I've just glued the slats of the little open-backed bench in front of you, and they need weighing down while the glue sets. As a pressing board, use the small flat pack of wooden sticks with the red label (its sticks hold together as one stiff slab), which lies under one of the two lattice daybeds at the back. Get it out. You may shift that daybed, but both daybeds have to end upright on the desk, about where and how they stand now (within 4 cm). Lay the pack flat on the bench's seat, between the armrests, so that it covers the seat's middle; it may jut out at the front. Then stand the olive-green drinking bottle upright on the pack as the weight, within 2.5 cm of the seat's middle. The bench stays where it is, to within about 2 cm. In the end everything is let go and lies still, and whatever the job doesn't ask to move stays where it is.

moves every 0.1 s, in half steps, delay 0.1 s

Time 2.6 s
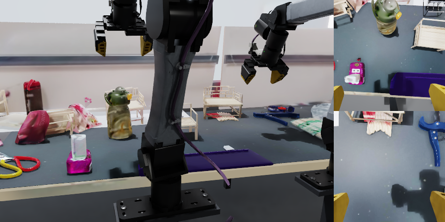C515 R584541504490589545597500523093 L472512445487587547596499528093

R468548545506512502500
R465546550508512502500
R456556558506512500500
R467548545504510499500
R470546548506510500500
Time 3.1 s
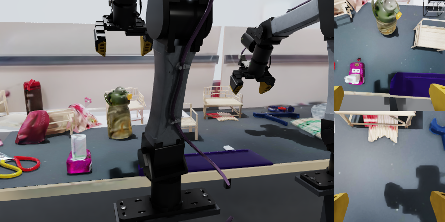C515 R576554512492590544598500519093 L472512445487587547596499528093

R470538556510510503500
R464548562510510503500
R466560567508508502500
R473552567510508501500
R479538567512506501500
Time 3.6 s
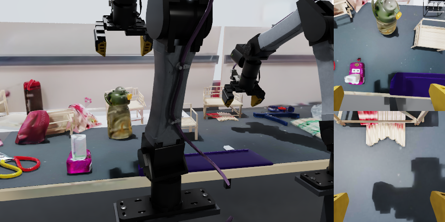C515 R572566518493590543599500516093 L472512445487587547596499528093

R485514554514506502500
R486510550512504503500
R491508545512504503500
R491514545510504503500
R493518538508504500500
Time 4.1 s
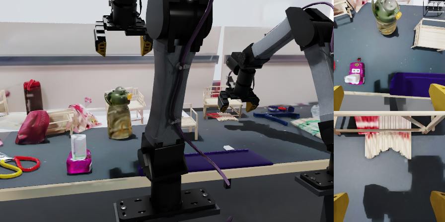C515 R570572525493589545599500516093 L472512445487587547596499528093

R493514533506504500500
R495508534508504500500
R496506534508504500500
R497506532508504500500
R497508532506504500500
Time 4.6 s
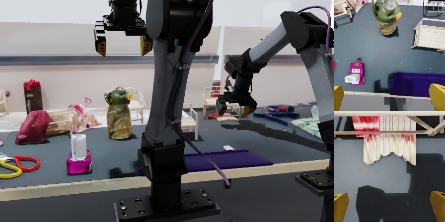C515 R569577527493589545599500516093 L472512445487587547596499528093

R498504529506504500500
R499500525506504500500
R502496521506504500500
R502496521506504500500
R503496519506504500500
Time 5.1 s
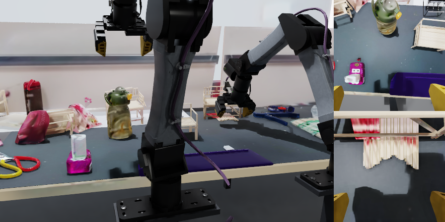C515 R568578529493589546599500516093 L472512445487587547596499528093

R503496519506504500500
R503496519
R503498518
R503498518
R503498518
R503498518
R503498518
R503498518
R503498518
R503498518
R504498516
R503498511
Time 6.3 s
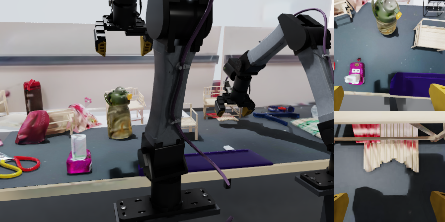C515 R568578530493588547599500516093 L472512445487587547596499528093

R504498507
R503498505
R503498505
R503498505
R503500503
R503500503
R503502503
R503500503
R503500503
R502504513
R502508521
R502512530498504499500
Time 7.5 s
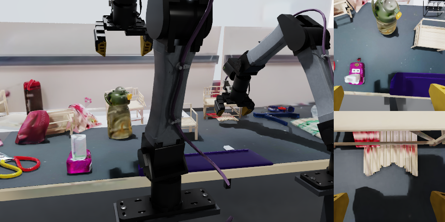C515 R568578533493587548599500515093 L472512445487587547596499528093

R502514530
R501512525496504499500
R504514516494504498500
R506514508492504498500
R510518503492504498500
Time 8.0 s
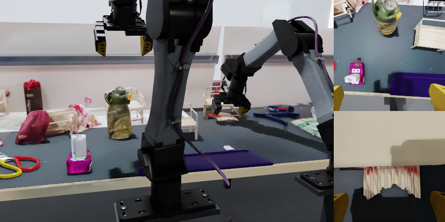C515 R566579540493586551599500514093 L472512445487587547596499528093

R510518501490504497500
R510518501490506497500
R508516500490504497500
R510514494490504497500
R510514488490504497500
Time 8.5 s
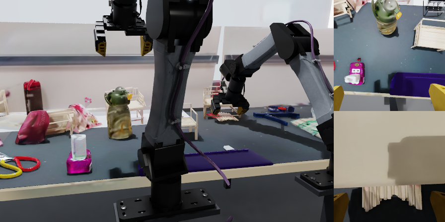C515 R566580543493586551599500513093 L472512445487587547596499528093

R510514486490504497500
R510514486490504497500
R510512486490504497500
R510512486492502498500
R510512486492502498500
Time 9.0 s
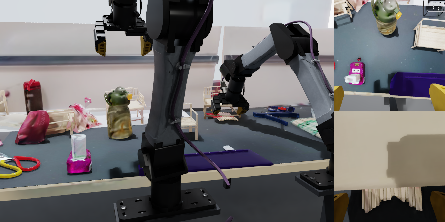C515 R566580543493586550599500512093 L472512445487587547596499528093

R510512486492502498500
R510512486492502498500
R508512486492502498500
R508512486492502498500
R508512486492502498500
R508512486492502498500
R508512486492502498500
R508510488492502498500
R505508491
R504506495
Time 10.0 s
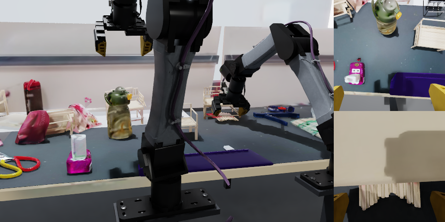C515 R567581542494587548599500512093 L472512445487587547596499528093

R501504498
hold
hold
hold
hold
hold
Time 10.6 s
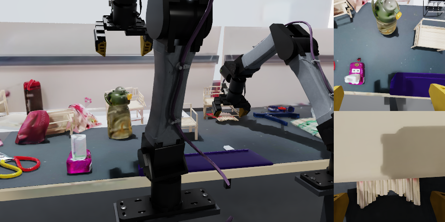C515 R567582541495588547599500511093 L472512445487587547596499528093

hold
R499496502
R499496502
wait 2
R500504500
R501510498
R501510498
R501516498
R501520496
R501522496
R501526496
R501530496
R501526496
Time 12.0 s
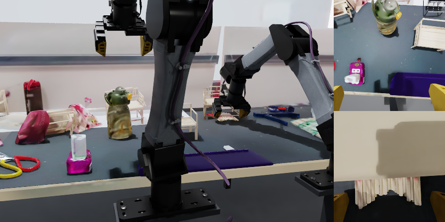C515 R568583541495589546599499511093 L472512445487587547596499528093

R501528496
R501526498
R501524498
R499526498
R500500500500500500500
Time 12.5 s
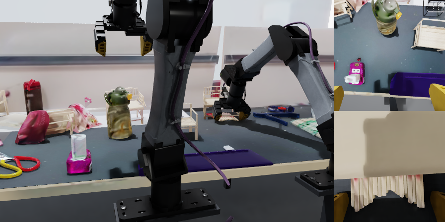C515 R568585540495588547599500511093 L472512445487587547596499528093

R500500500
hold
hold
hold
hold
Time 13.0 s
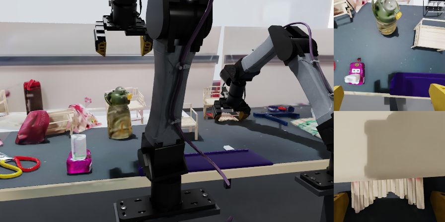C515 R568585540495588547599500511093 L472512445487587547596499528093

hold
R500500500502500501460
R500500500502500501460
R500502500500500500460
R500500500502500501460
R500500500502500501460
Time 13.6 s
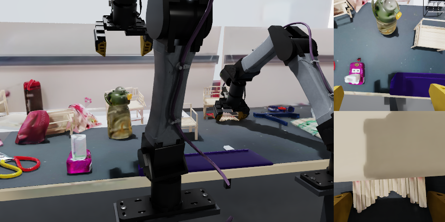C515 R568585540495588546599500511084 L472512445487587547596499528093

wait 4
R501500490498500499490
R502498480496500501490
R504498466
R505498452
R507498440494500500490
R504498435492500500490
R504498435494500500490
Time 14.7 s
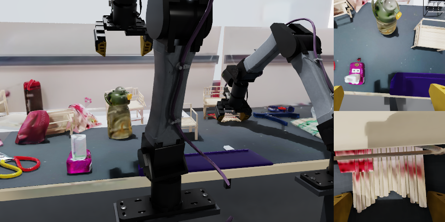C515 R570585536496588547600500510084 L472512445487587547596499528093

R501496432494498500490
R497496429494498500490
R495496430494496500490
R493496429496496501490
R493496429496496501490
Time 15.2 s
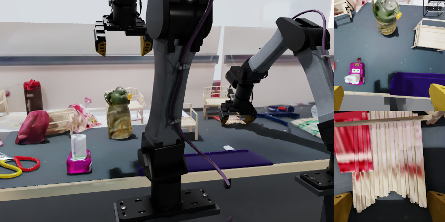C515 R572585527496588547600500509084 L472512445487587547596499528093

R492494431496496501490
R492494440496496501490
R491494445496496501490
R491494458
R491494460
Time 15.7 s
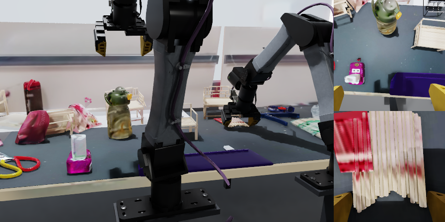C515 R572585519496589546600500508084 L472512445487587547596499528093

R490494462496496499490
R491494458496496499490
R492494456496494501490
R494494457496494499490
R493494460496494501490
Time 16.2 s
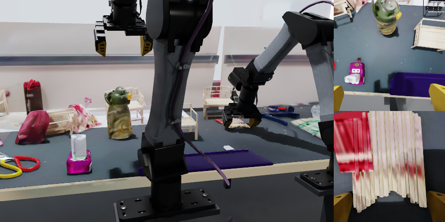C515 R573585516497588546600500508084 L472512445487587547596499528093

R490494468496494499490
R489492472496494499490
R491494474496494499490
R491494474496494499490
R491494474496494499490
R491494474496494499490
R489494474496494499490
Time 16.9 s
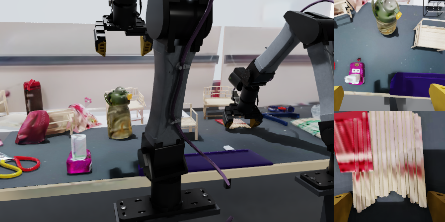C515 R573585514497589546600500508084 L472512445487587547596499528093

R491494479496494501490
R494494486
R497494489
R497494489
R499494489
R497494489
R497494489
R496494491
R496494491
R496494491
R496494491
R496492491
R496494491
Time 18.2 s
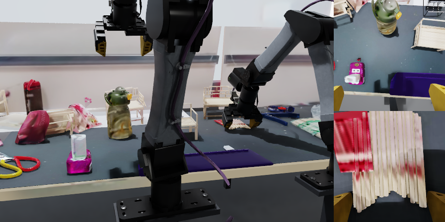C515 R572585513496589546600499509084 L472512445487587547596499528093

R498494493
R497496495
R497496497
R497496497
R497496497
R497466495504498501490
R500436492510500503490
R499430496512500501490
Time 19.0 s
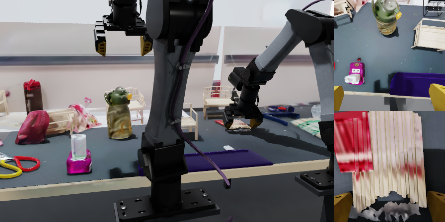C515 R572584511497590544600499510084 L472512445487587547596499528093

R497412503514500502490
R498406506512502501490
R500398506512502501490
R497408518514502502490
R495398519516502502490 L494518513510502503500
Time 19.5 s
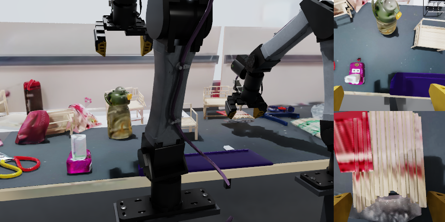C515 R573572507496589545599499511084 L472512445487587547596499528093

R495396517514502502490 L489536524520504504500
R496384513514502502490 L486548535529508506500
R498402516516504502490 L486518535531508507500
R488404505516504501490 L483510553542512512500
R481408493515504500490 L480518565550514514500
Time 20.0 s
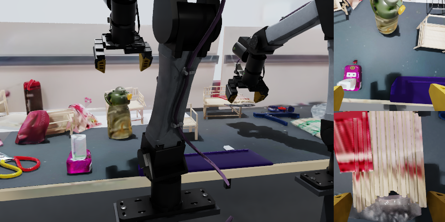C515 R572557506494588547599500512084 L470523446488585551596497528093

R481418495513504499490 L482522555545512511500
R468426487514506502490 L479520560549514512500
R458440478512506501490 L476512570556514516500
R457454477510506503490 L480510563552514515500
R449464473512506503490 L482504563551514517500
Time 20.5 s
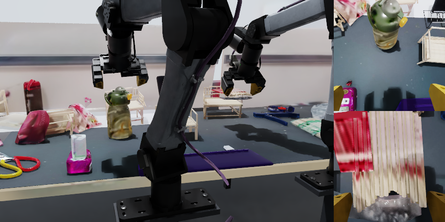C515 R565550498494589546599498515084 L467536453488574566597495524093

R451468476513510504490 L480494565553516517500
R442472469513510504490 L478498562555516518500
R459474484513510506490 L484484549545512517500
R461478485511512505490 L483486551545514517500
R457482484511512505490 L482492555545514517500
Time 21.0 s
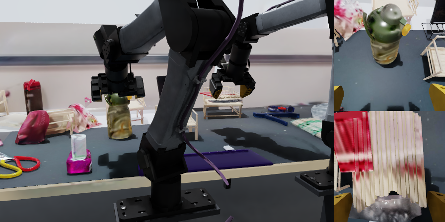C515 R554550488493589545598499518084 L464544461488557582598496518093

R444486472512510503490 L482516555546514515500
R451486484512508503490 L487506544537512510500
R452490486510510503490 L488490542534510512500
R448496487508512502490 L488478542534508512500
R439498481508512500490 L491492539528506510500
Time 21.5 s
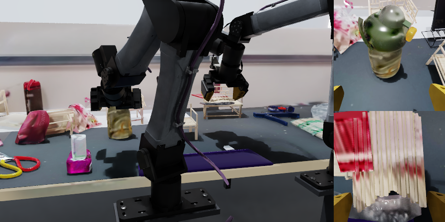C515 R545550479492589544598499518084 L462551466490546588599497513093

R444500484508508502490 L496502530521506506500
R455498491508510502490 L499496527517504505500
R465496500510512501490 L499490525517504505500
R462496502510510501490 L502494521513504504500
R462496502510508501490 L505500518510504503500
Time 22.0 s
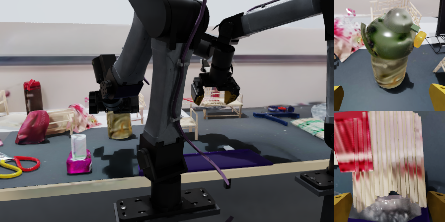C515 R537552471492590543598499519084 L460554470489539591599499513093

R469496506510508501490 L508500515508504500500
R474494511510510501490 L506498514508504500500
R475494514510510501490 L505500512508504500500
R473494513510508501490 L505502512508504502500
R474494511508506500490 L507502510508504502500
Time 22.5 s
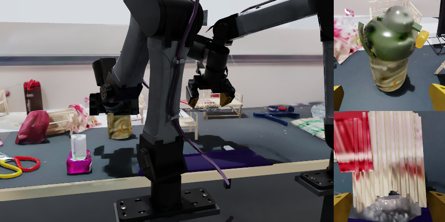C515 R533553468493590543598499518084 L460556472489538592599499512093

R474494511508506500490 L507500510506504502500
R479494515510506501490 L507498510506504502500
R482494518510506501490 L506496508506502502500
R486494521510506501490 L506494508506502502500
R488494521510508501490 L506492508506502502500
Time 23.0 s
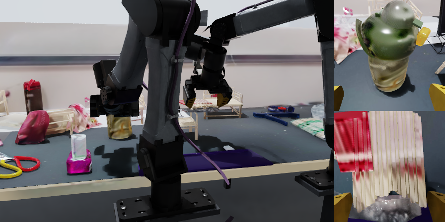C515 R531553466492590543598500518084 L460557473490538592599499512093

R488494521511506499490 L504494507506502500500
R488494521511506499490 L502494507506502500500
R488494521511506499490 L502494507506502502500
R488494521510506501490 L503494505506502502500
R487494523510506501490 L505492505506502502500
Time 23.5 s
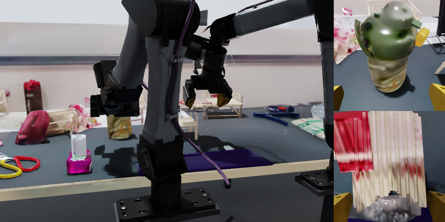C515 R531553466492590543598500518084 L460557473490538592599499511093

R488494521508506500490 L505494505506502502500
R488494521509506498490 L503494505506502502500
R488494521509506498490 L503494505506502502500
R487494523510506501490 L505494505506502502500
R488494521510506501490 L505494505506502502500
R488494521510506501490 L505494505506502502500
R488494521510506501490 L503494505506502502500
R488494521510506501490 L503494505506502502500
R490496522508506500490 L505496505
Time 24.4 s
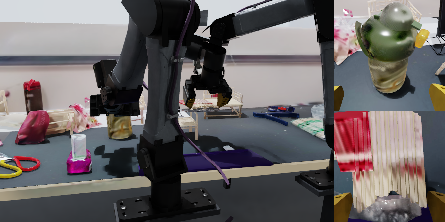C515 R531553466492590543598500517084 L460557473490537592599500511093

R490496522509504498490 L505498504
R490494522509504498490 L505498504
R488496521509504498490 L505500504
R488494521510504501490 L505500504
R488494521510504501490 L503500503
R488494521510504501490 L505500504
R490494522509504498490 L505500504
R490496522509506498490 L505500504
R461504514509504498490 L505500504
R431512508508504500490 L505500504
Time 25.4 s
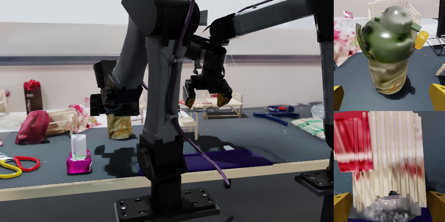C515 R531553466493590543598500517084 L460556473489536593599500511093

R410518503508504500490 L504500501
R404522500508506500490
R426530510510508501490
R449540519510508501490
R472550525510510501490
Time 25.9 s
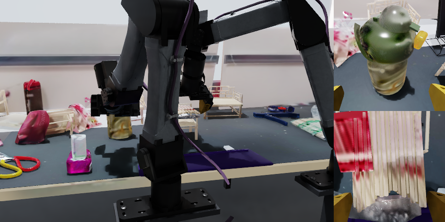C515 R516559462493591541598499519084 L460557473490536593599500511093

R479550531512508503490
R480550534512508503490
R482542532512506503490
R482538534512506503490
R482534532512506503490
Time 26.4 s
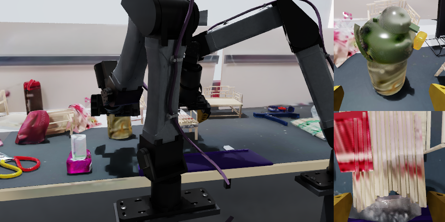C515 R515566463494591541598498519084 L460556473490535593599500511093

R485534531512506503490
R485532529512506501490
R487532530510506501490
R487532530512506501490
R489534530512506501490
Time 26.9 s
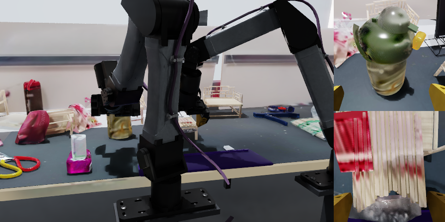C515 R514569463493591542598499519084 L461556473490535593599500510093

R490530528510506501490
R489524530510506501490
R490520528510506501490
R490520526510506501490
R491520524508506500490
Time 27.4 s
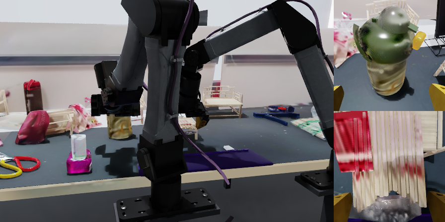C515 R514570463493590542598499519084 L461556473490535593599500510093

R493520525508506500490
R493520525508506500490
R493520525508506500490
R493520525508506500490
R491520524508506500490
R494518521506504500490
R498514516
